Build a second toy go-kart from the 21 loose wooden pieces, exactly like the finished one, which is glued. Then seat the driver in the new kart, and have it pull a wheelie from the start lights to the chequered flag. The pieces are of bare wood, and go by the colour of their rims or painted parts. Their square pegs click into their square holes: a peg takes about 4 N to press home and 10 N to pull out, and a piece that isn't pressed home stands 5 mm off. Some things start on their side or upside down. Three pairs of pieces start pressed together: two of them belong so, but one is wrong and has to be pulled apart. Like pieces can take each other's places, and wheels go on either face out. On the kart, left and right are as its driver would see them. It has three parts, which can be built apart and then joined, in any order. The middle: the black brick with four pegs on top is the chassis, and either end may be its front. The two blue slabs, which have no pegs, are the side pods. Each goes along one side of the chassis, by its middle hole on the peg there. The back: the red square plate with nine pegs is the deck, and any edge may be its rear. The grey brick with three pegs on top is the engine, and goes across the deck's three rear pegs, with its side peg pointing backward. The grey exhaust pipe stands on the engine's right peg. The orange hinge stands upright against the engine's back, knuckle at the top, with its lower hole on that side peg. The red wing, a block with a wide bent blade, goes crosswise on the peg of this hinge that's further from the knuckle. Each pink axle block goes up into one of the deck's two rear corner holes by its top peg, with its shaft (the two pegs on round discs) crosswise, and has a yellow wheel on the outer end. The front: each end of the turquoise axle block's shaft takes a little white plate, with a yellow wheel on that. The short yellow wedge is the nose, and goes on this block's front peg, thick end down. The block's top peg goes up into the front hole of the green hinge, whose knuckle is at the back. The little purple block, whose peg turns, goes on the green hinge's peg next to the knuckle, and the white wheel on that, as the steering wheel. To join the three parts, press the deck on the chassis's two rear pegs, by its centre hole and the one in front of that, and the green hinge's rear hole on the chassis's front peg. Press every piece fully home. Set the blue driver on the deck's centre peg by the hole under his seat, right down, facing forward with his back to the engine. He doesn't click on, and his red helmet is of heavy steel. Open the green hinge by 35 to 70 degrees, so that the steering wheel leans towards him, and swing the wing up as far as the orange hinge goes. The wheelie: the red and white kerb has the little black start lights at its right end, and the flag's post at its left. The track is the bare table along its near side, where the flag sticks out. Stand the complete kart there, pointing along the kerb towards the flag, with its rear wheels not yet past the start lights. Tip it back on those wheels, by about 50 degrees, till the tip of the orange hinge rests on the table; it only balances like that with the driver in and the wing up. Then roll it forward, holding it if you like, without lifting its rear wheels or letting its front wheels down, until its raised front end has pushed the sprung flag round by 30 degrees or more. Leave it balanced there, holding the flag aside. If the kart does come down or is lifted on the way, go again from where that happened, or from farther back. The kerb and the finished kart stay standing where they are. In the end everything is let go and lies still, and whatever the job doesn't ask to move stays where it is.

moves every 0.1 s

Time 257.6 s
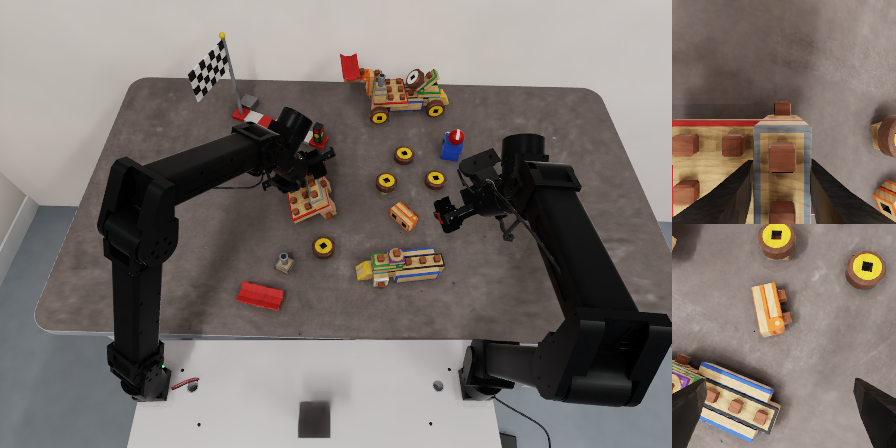C558 R558672365471586542589508546087 L486691398532587539589459519031

R526500476496515494500 L506506501
R523500479496513494500 L505507500
R519500482496512495500 L505505500
R517501483497511496500 L505503501
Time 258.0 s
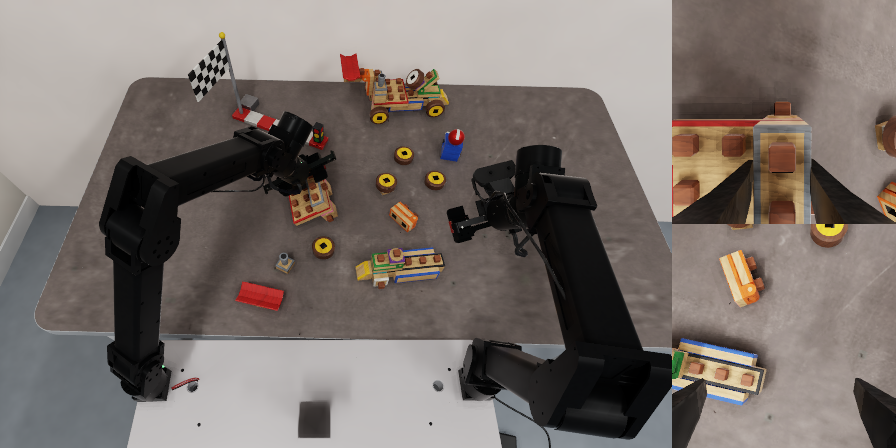C558 R565671359481589542594504533087 L487693398532586539589458519031

R515501484497510496500 L504502501
R513501487498508496500 L504502501
R510500490499506497500 L504501500
R508500492499505498500 L504501500
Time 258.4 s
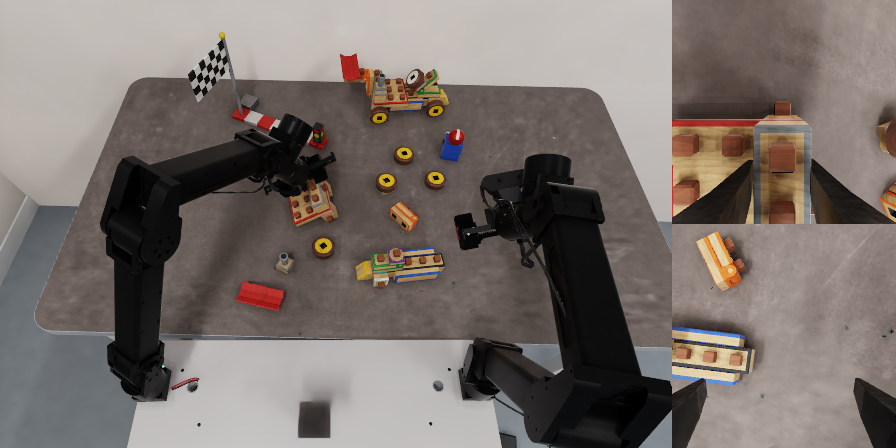C558 R569671353488590542597502524087 L487694398532586539589458519031

R508500493499505498500 L504501500
R508501493499505498500 L505500500
R507501493499505497500 L505500500
R507500493499505497500 L504501500
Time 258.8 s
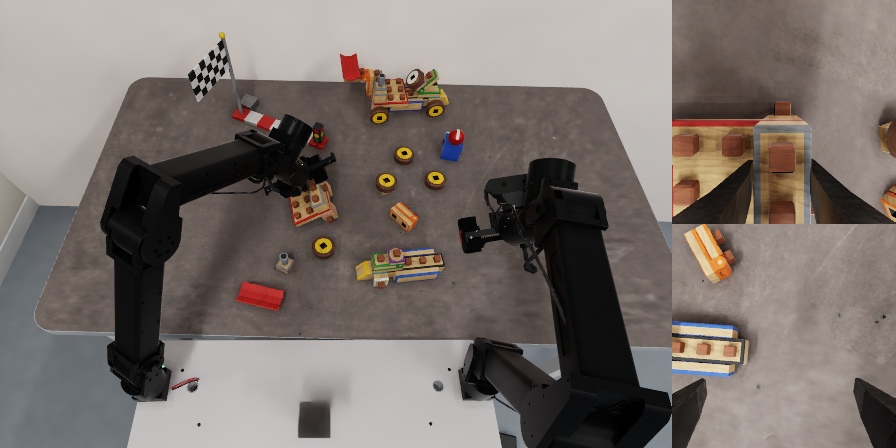C558 R571671351492591541598500519087 L487695398533586539589458519031

R507500494499504498500 L504501500
R505501496499503498500 L504501500
R503501498 L503501500
R502500500 L503501499
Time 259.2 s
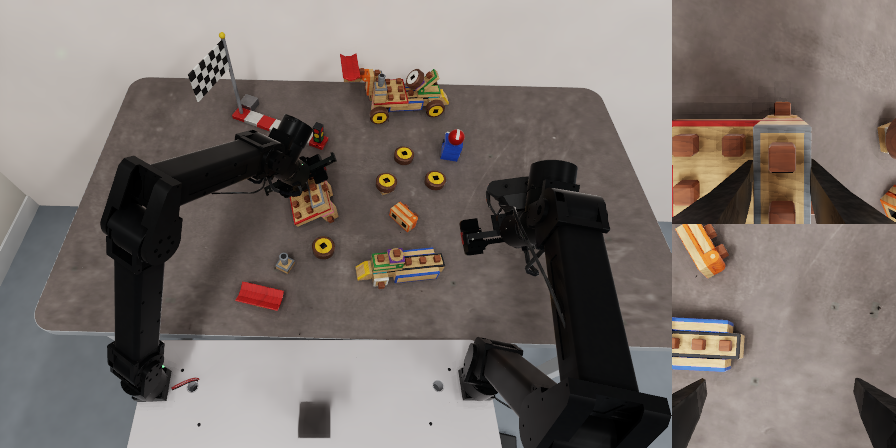C558 R572671350493591540599500517087 L487695398533586539589458519031

R502500500 L504501499
R502500500 L504501499
L503501500
hold
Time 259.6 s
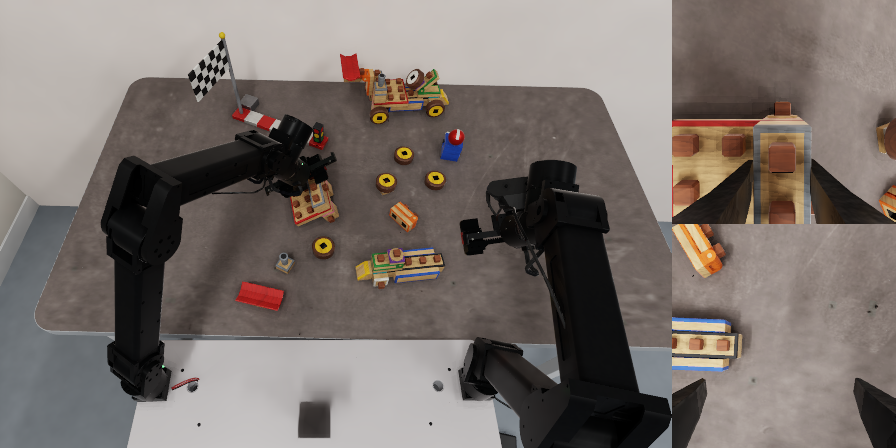C558 R573671350495591540599499516087 L487695398533586539588457519031

hold
hold
hold
L500500499499500500514
L500500499499500500514
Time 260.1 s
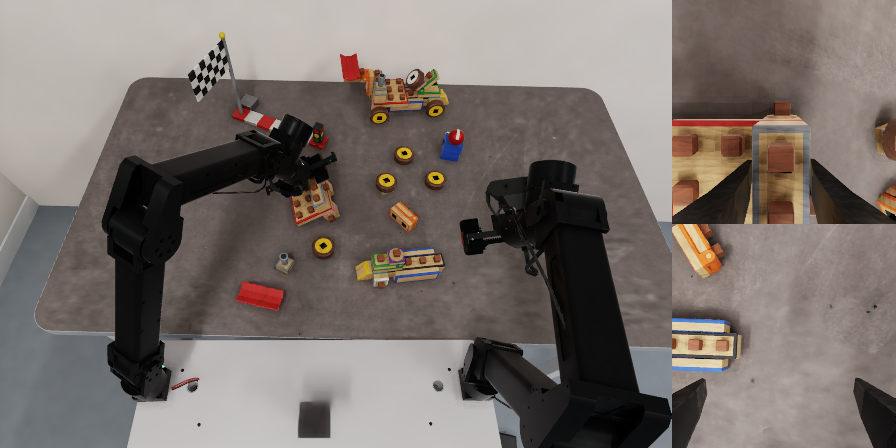C558 R573671350495591540599499516087 L488695399534586539588456519037

L500501499499500501511
L498500499
L497500500
L497500501
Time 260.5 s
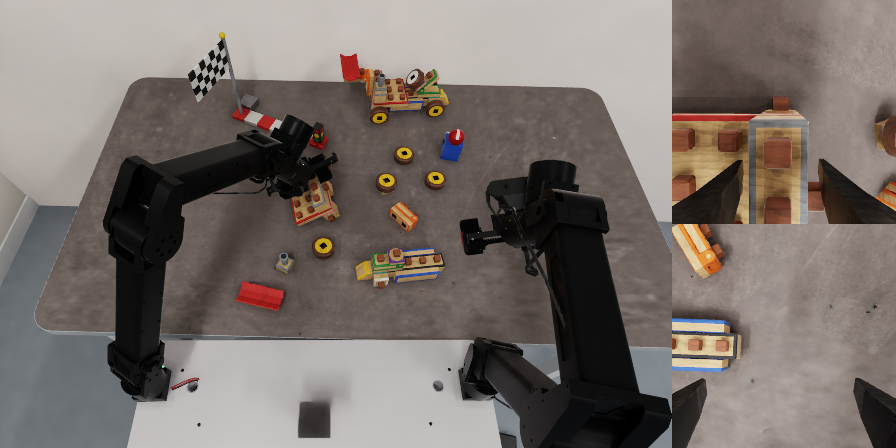C558 R573671350495591540599498516087 L488695398534586538588457519044

L498499501
R498496509499500499500 L496491497
R495493517497500498500 L493484494
R490490526496500496500 L485479493502501500500
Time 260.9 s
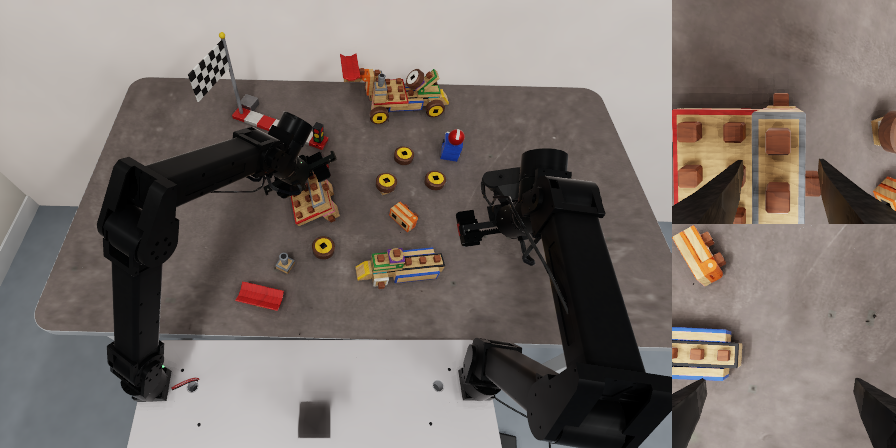C558 R571669355496592538599497517087 L486691397534586538588457519044

R487490529495500495500 L477479494502501502500
R489493524496501496500 L479484496501502502500
R488495523497502495481 L477486496502503503500
R484495525497501494481 L472488494502504504500
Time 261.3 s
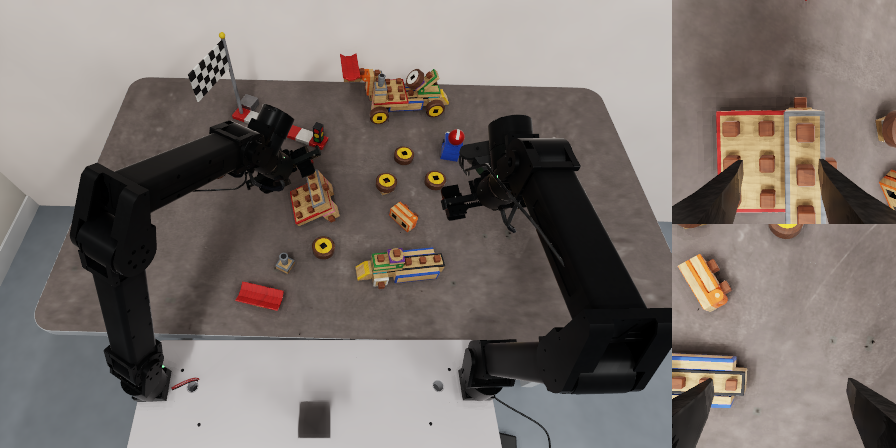C558 R565667365502594534598492518074 L477685395531586540590460517044

R481495527497501494490 L470486495502504504500
R480497525498501494483 L470486494502504504500
R478499524498501494484 L470488492502505504500
R478500523499501494492 L471489492501505504500
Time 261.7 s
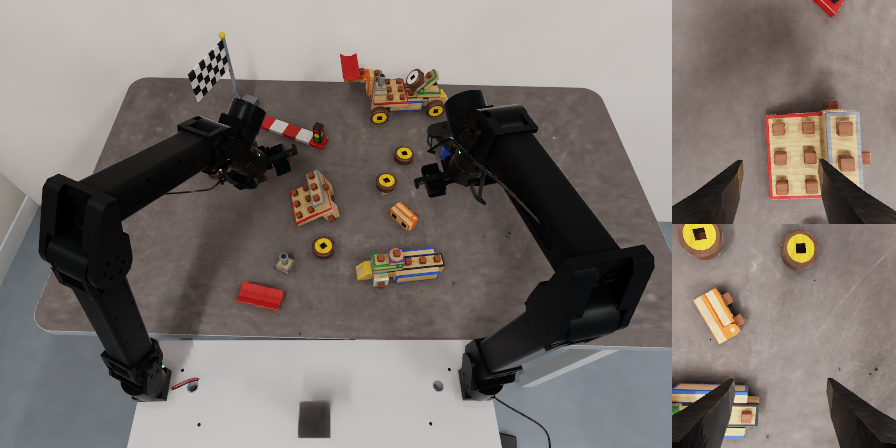C558 R555666376508594533597485519054 L465680393527587541593464513044

R476501521499501494500 L471489491501505504500
R474502520500501494500 L470489489502505504500
R474503519500501494500 L471490489502505504500
R474504517501501494500 L472490488502505504500
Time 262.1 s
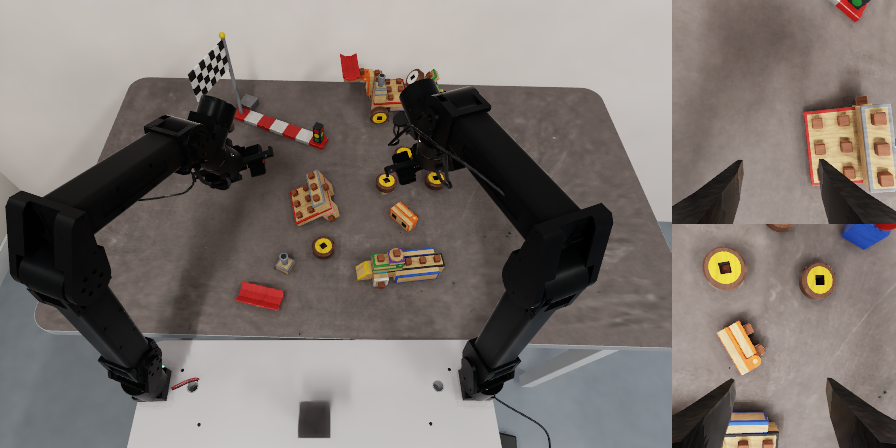C558 R544667384514593533596478520054 L453676390524587543595470509044

R472505516502500494500 L472491486501506504500
R472505514502500495500 L473492485501506504500
R471506513502500495500 L473492484501506504500
R470507512502501494500 L473493482501506504500
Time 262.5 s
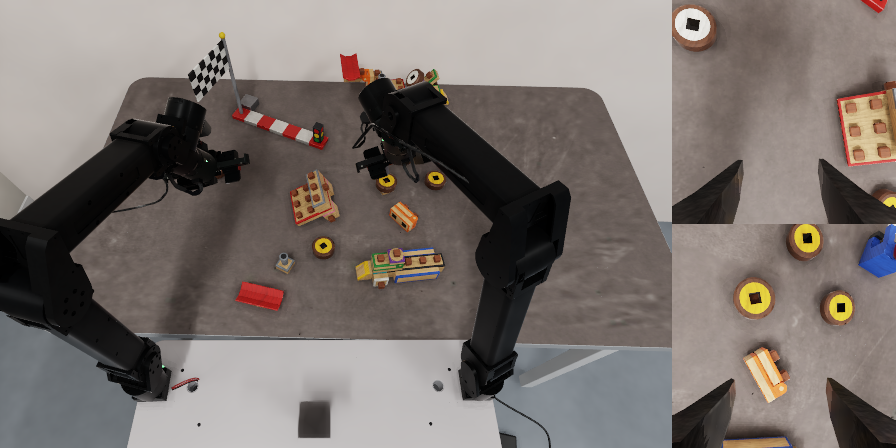C558 R531669389519591537594472521054 L441673384520588543597476504044

R471508510502501494500 L474493482501505504500
R471509507503500495500 L475494481501506504500
R470509507503500495500 L475494479501506504500
R470508507504500495500 L476495479501506504500
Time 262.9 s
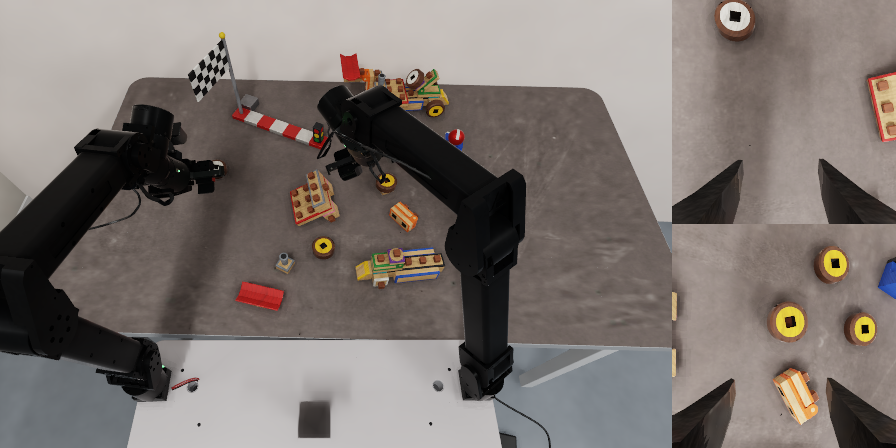C558 R518672392523588541592467521054 L430671377517589543598482499044

R469510504504500495500 L477496477501506504500
R469511502504500495500 L478497475501507505500
R470511502504500495500 L480497476501507504500
R471512500504500495500 L481498475501507504500
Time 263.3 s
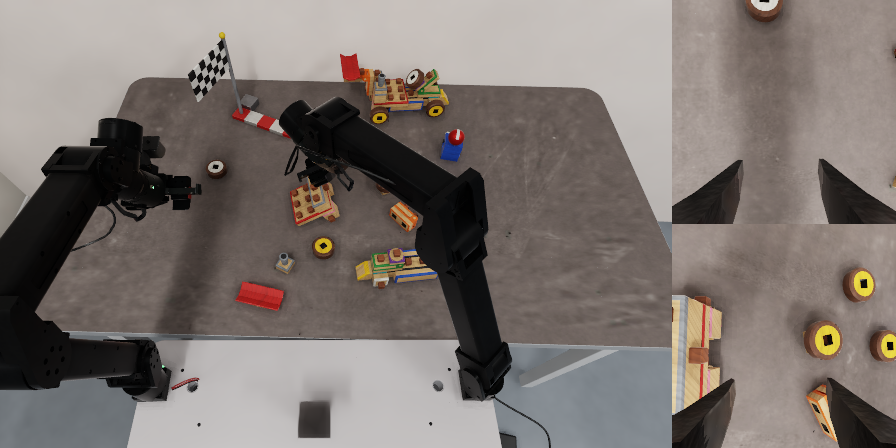C558 R506675393525586546590463521054 L422670369513589543599488494044

R470512498505500495500 L481499473501507504500
R471513498505499496500 L483499473501507504500
R474512497504499496500 L487500476500506504500
R479511498504500497500 L491501480500506503500
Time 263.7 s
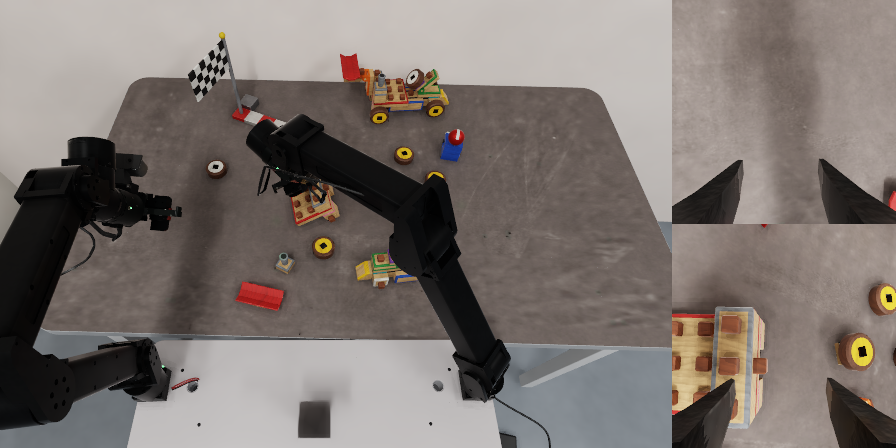C558 R493679392526582551589459521054 L414670359509590542599495488044

R484510498504500497500 L494501483500505502500
R488508498503500497500 L496500486501504501500
R490506499503500497500 L498499489501504500500
R495505500502501497500 L500499493501503499500
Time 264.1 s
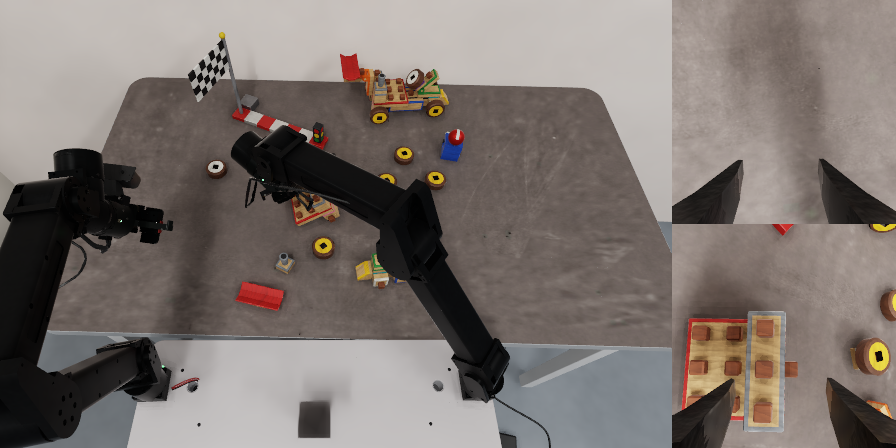C558 R486682390526579555588457520054 L410670353507591542599499485044

R499507502501501497500 L501500494501503499500
R501508503 L501500493
R501509504 L500500492500503500500
R500509504502500498500 L500500492
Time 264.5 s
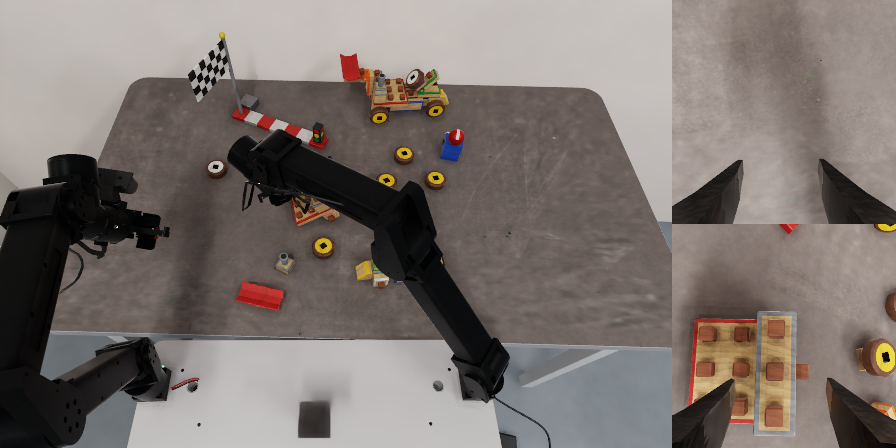C558 R485685391527579555588456520054 L409670351507591542599500483044

R500509505 L500500493501503500500
R501508504 L500500493
R502505503 L502499496
R503505502 L504499499
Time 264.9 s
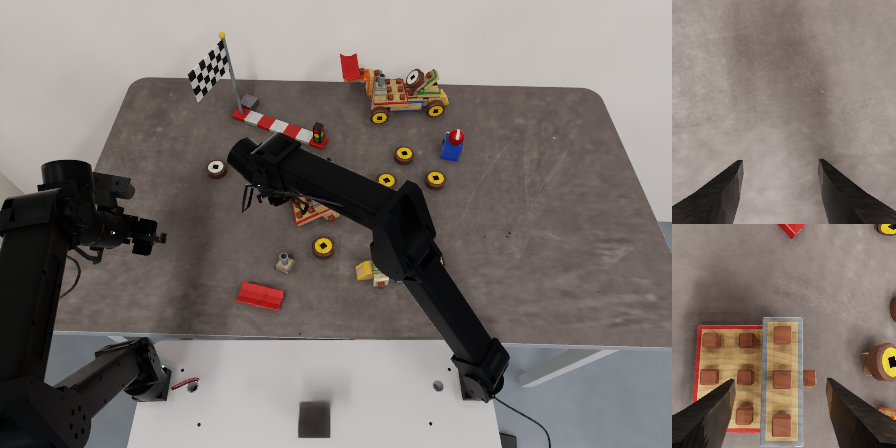C558 R484686391526578556588457519054 L408671349506591542598502482044

R503505501 L504499500
R503504501 L504499500
R503502501 L504499500
R502501500 L504499500
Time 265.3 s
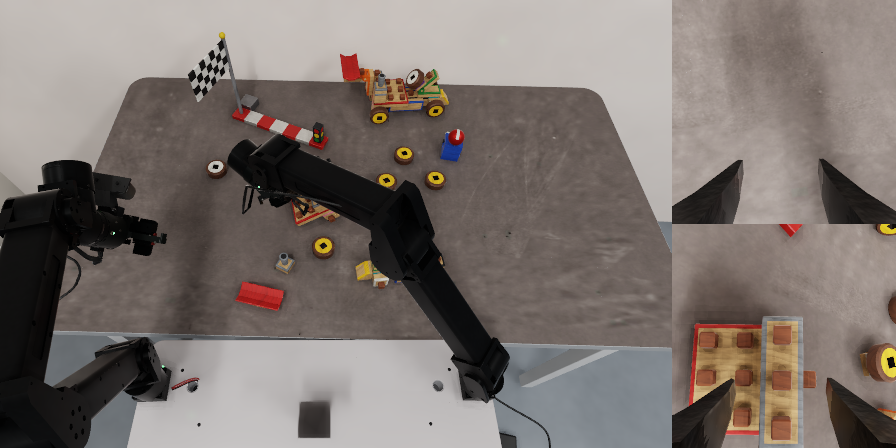C558 R485687392528578556587455519054 L409671349507591542598501481044

L503499500
hold
hold
hold
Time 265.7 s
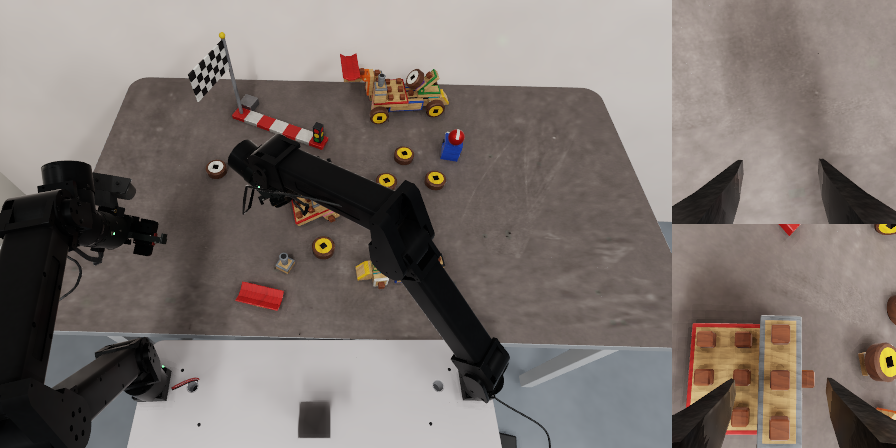C558 R485687392528578556587454519054 L409670349508590542598500481044

hold
R501505504
R503510507
R505515512
R505518514
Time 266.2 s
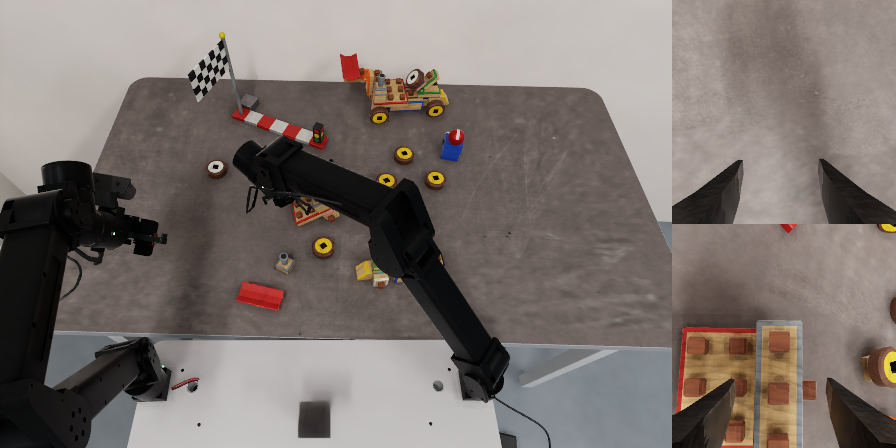C558 R487691395529577556586454519054 L409670349508590542598500481044

R503515512
R502512509
R500507505
R499505503
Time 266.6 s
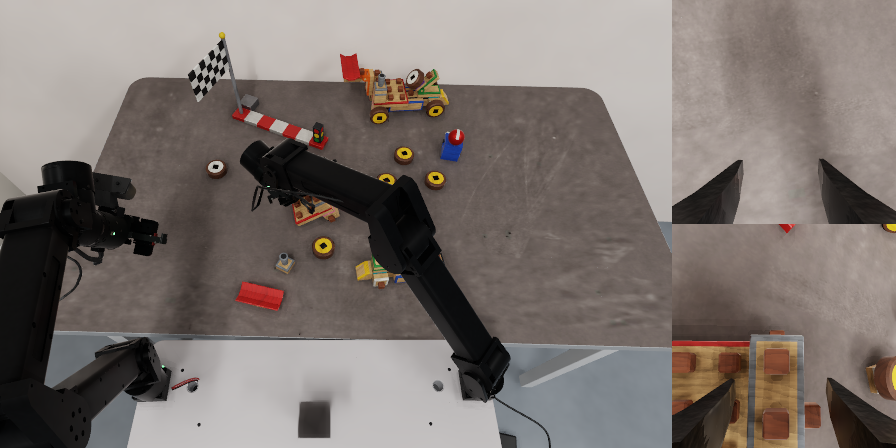C558 R488695398529577557586453519054 L409670349508590542598500481044

R498503501500500501460
R498502500500500501460
R498501500500500501462
R498501500500500501470
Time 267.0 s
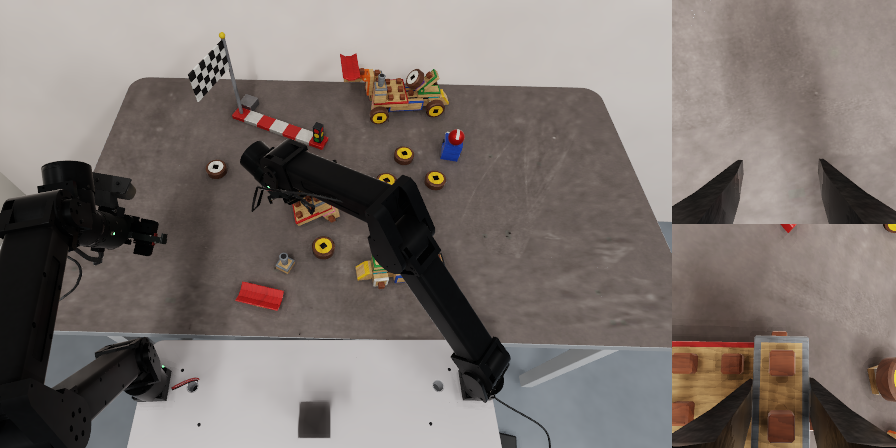C558 R488695398529577557586453519031 L409670349508590542598500481044

R498501500500500501470
R498501500500500501470
R498496500
R498490500
R499482500
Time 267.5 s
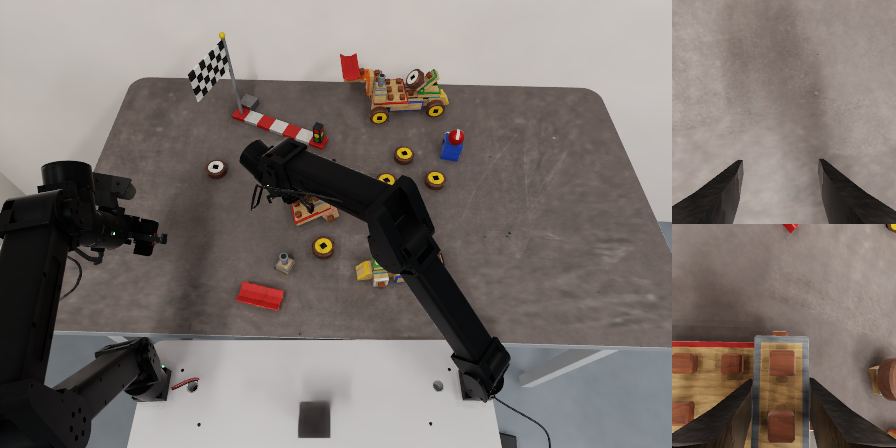C558 R488694398529578556587454520031 L409670349508590542598500481044

R501475500
R502476500
R502478500
R502484500
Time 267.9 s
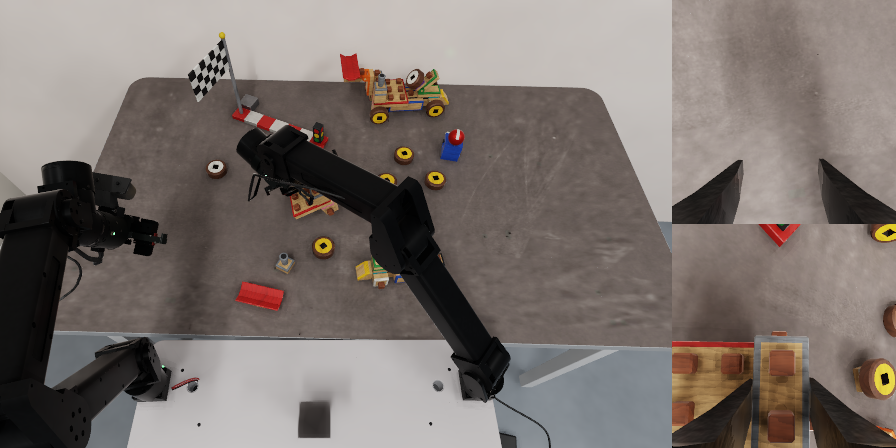C558 R487687398528578556587454520031 L409670349508590542598500481044

R502492500
R502495500
R501495501
R501495501
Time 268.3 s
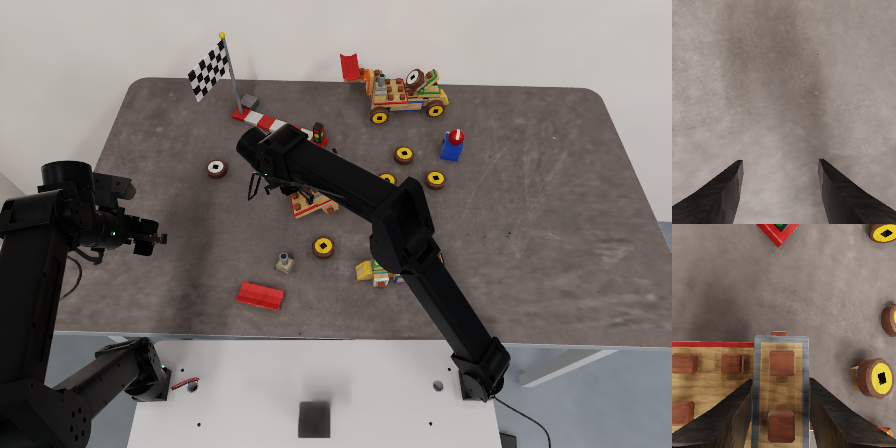C558 R488687398529578556587454520031 L409670349508590542598500481044

R501495501
R501496501
R501496501
R501496501
R501497501
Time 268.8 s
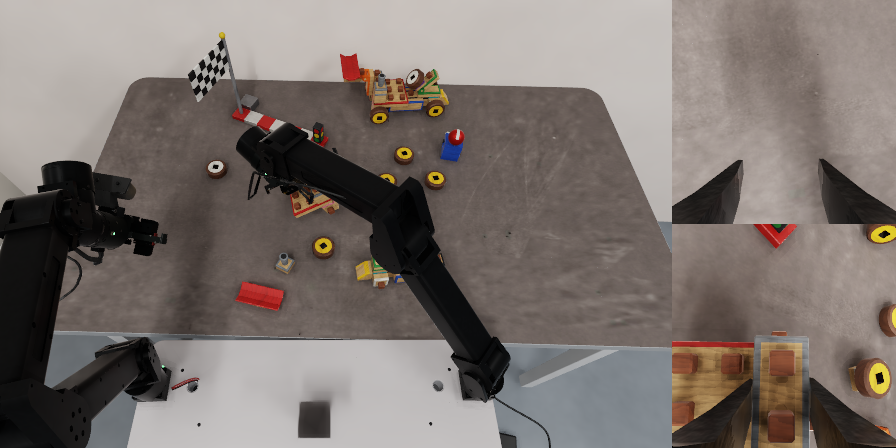C558 R488686398529578556587454519031 L409670349508590542598500481044

hold
hold
hold
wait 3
R506498501499500501490 L507500507500502501500
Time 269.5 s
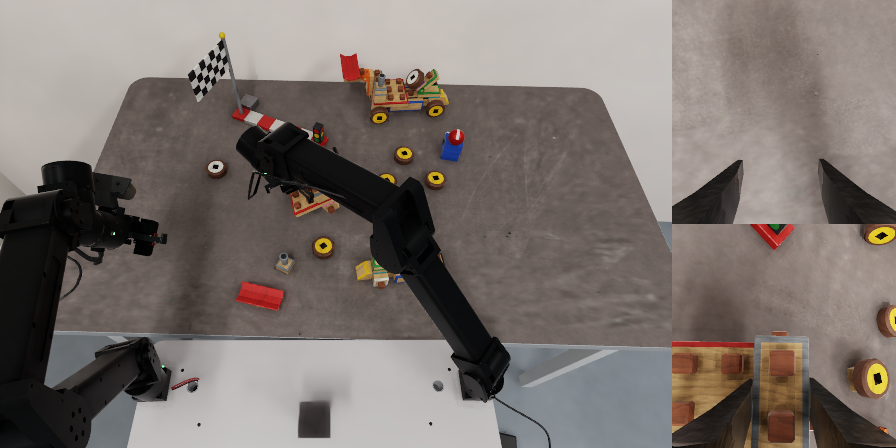C558 R488685398529577556587454519031 L410670349508590542598500480044

R513495502498501502490 L514500515500504501500
R518494503497501502490 L520500521500505501506
R521496504496501503490 L524500524501504501506
R516498502496500503490 L521500520501503501500
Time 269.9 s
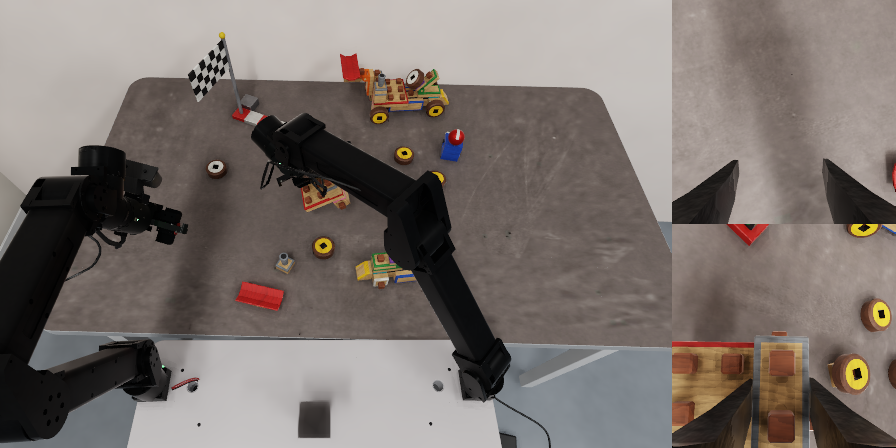C558 R496682399529579554588456517031 L419671357512590541596500470049

R517497500496500503490 L522500518501502502520
R520496499496500503490 L527501518501503502520
R522496499496500504490 L529502519502504501511
R524496500497500504490 L530502517502503501521
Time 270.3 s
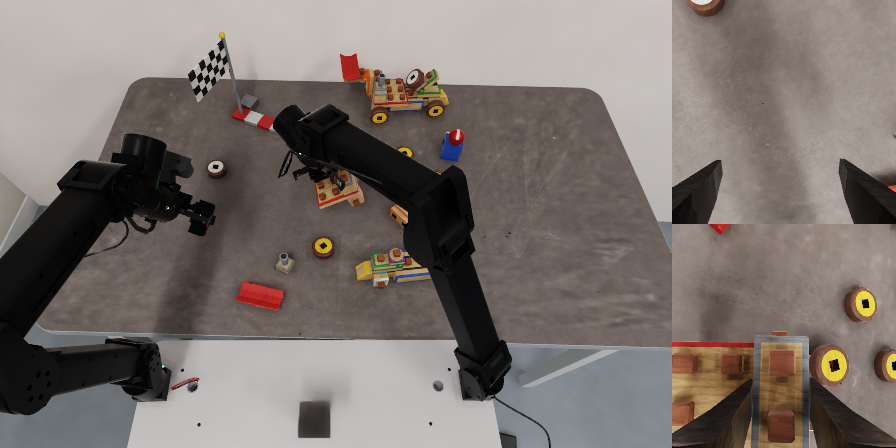C558 R505680399527582551590459517031 L431672363515590540593502463073

R524497498497500505490 L531502515502503501519
R522497497496499505490 L531502513502503501510
R522497496496499505490 L532503511502502501500
R522498495497499505490 L533503510502502501500
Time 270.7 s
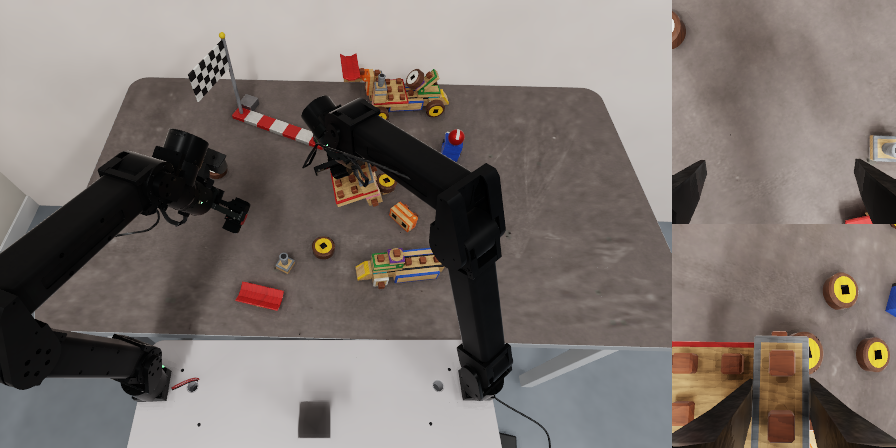C558 R515677398525584548592464517031 L445674367517590541590503457088

R522498494497500505490 L533503508502502500500
R521498493497500505490 L533504506502502500500
R522499492497499506490 L534504504503503500500
R521500491498499506490 L533504503503503500500
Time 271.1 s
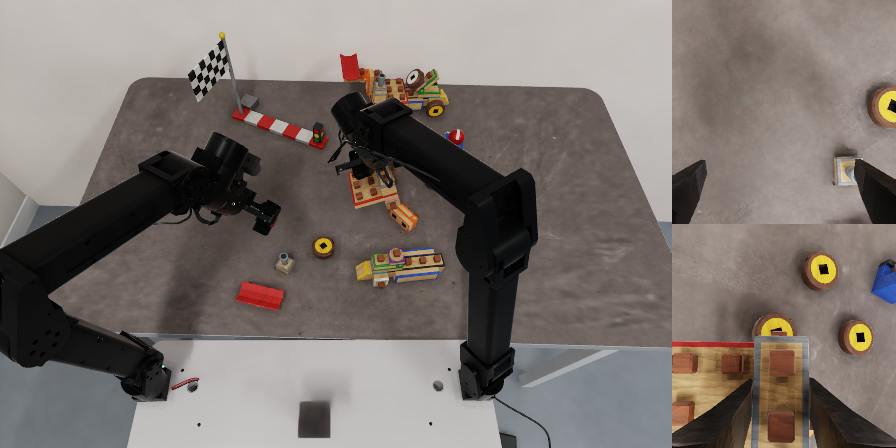C558 R526676395522587545594469515031 L459676368520589541587503450088

R520500491498499506490 L533504502503502500500
R519501489498498506490 L534505500502502500500
R519501489499498506490 L533505499502502500500
R518501488499499506490 L533505497502501500500
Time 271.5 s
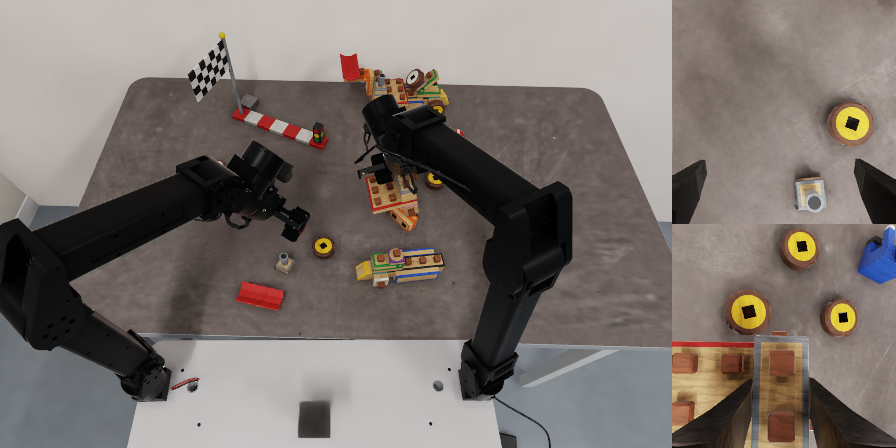C558 R536675391518588543595474515031 L473678367524588541584503445088

R517502487499499506490 L533506495503501500500
R517503487499498506490 L532506494503502499500
R517503486500498506490 L532506493503502499500
R516504485500498507490 L533505492502501499500
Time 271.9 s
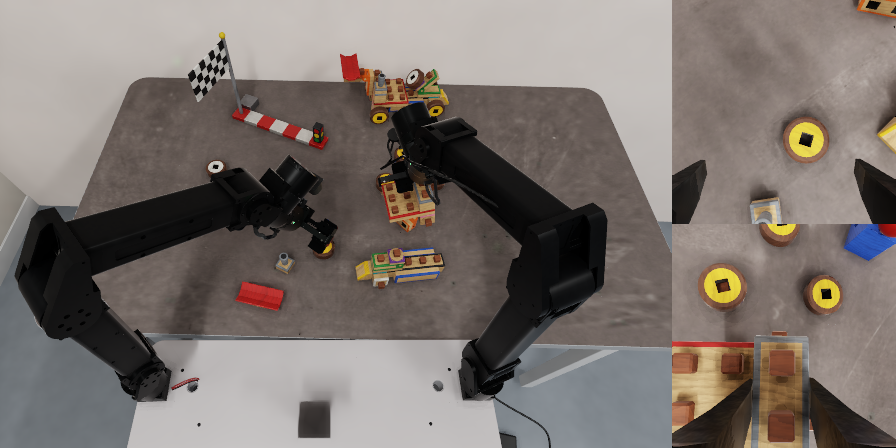C558 R545676385514589543597478514031 L487680363527587541580503441088

R514504485500498507490 L532506491502501499500
R513505484501498507490 L530507489502501499500
R512506483501498507490 L530507487503502499500
R512506484501498506490 L529506487503502499500
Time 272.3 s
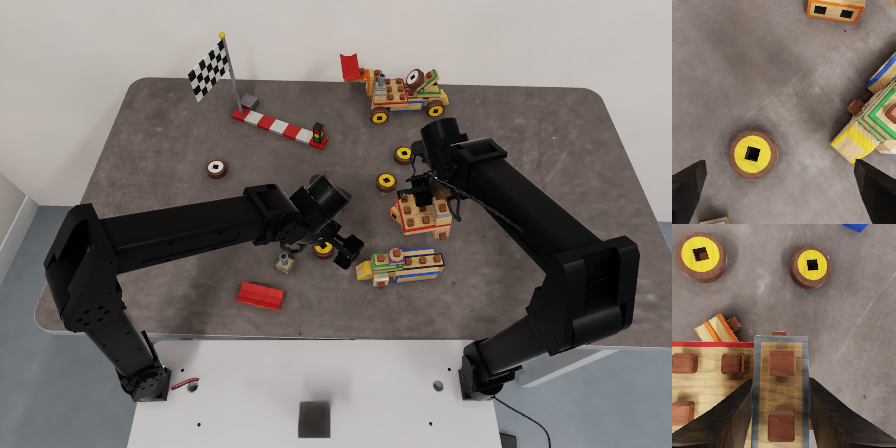C558 R552677378509590543598484513031 L499683357531586541577502436088

R511508483502498506490 L529506485502501499500
R510509482502497507490 L529507484502501499500
R509508483502497507490 L527508483502501499500
R507509483503497507490 L526508482502501498500
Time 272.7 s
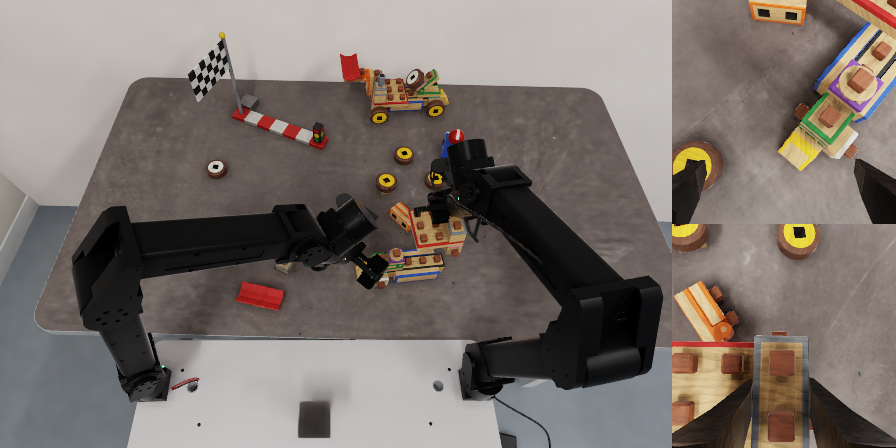C558 R559681370505589544599488512031 L511686349535585540574501432088

R505510482503497506490 L526508481503501498500
R505511483503497506490 L526508481503501498500
R503510487504497506490 L523507482502501498500
R500508490504497505490 L518506485
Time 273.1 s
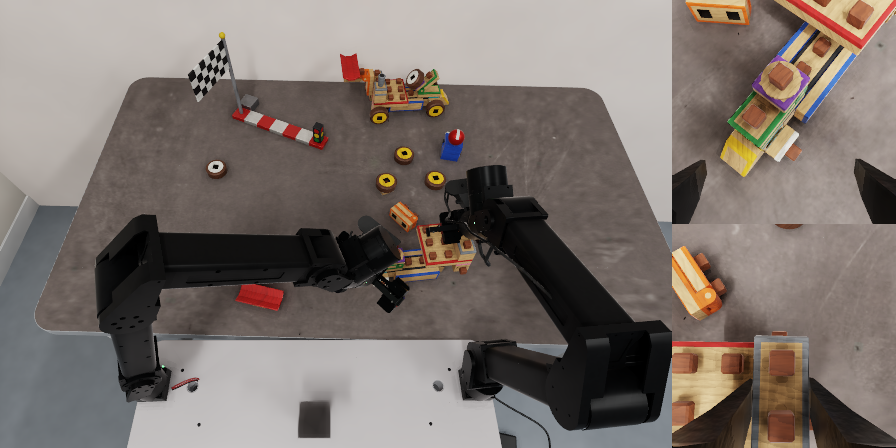C558 R564685362502588547599492511031 L521689340539583539570500429088

R497506493503497505490 L514505488502500499500
R497505495503497505490 L511505491
R497503497502497504490 L508504494
R495503500502497504490 L506504496502499500500
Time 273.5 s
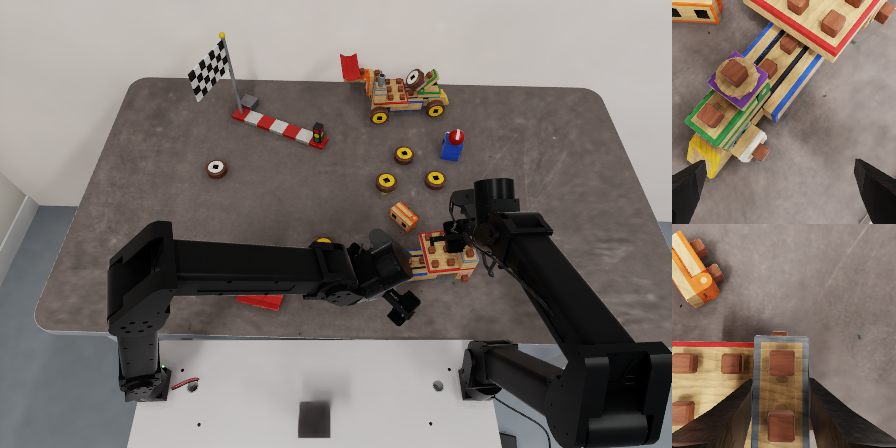C558 R565688359501588548599493511031 L525690335541583539569500428088

R494504501502497503490 L505503498
R494504501502497503490 L504503498
R495503502502497503490 L504503498501499500500
R495502502502497503490 L504503498
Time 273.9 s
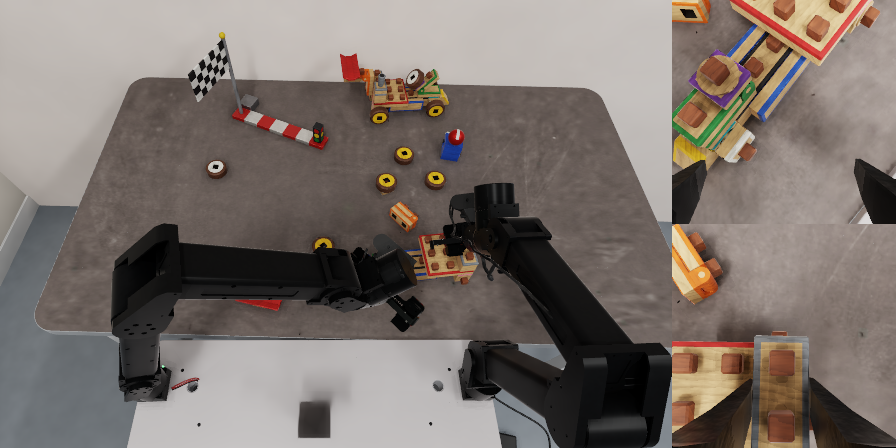C558 R565689359500588548599493511031 L527691333542582538568500427088

R494503502502497503490 L504503498
R494502502502497504490 L503503498502499499500
R494500502502498504490 L501503501
R494499503502498503490 L500502503
